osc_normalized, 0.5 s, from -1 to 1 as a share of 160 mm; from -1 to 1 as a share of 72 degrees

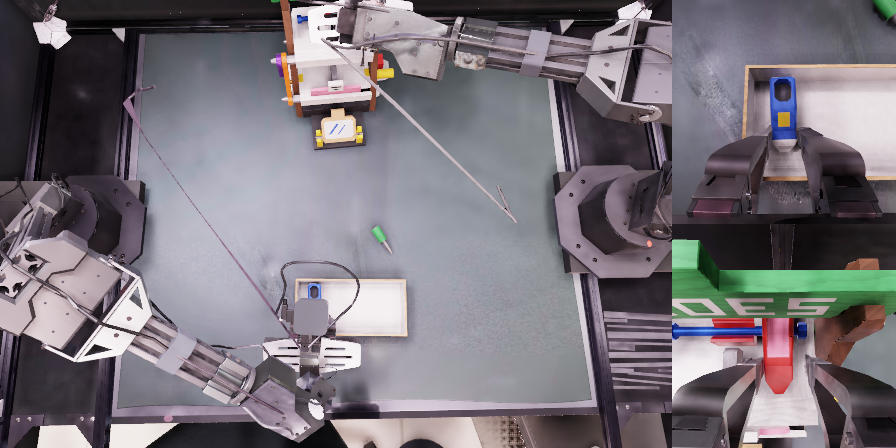R 302 -12 168, 60 3 -80, 7 -100 1, 30. L -158 66 24, 59 -2 -81, -3 -100 0, 19. Camera -160 30 802, 21 0 -98, -2 -100 0

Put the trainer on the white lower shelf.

[-0.379, -0.216, 0.145, -0.026, 0.026, 0.166, -0.09, 0.004, 0.002, 0.076, -0.002, 0.002, -0.002, 1.00]
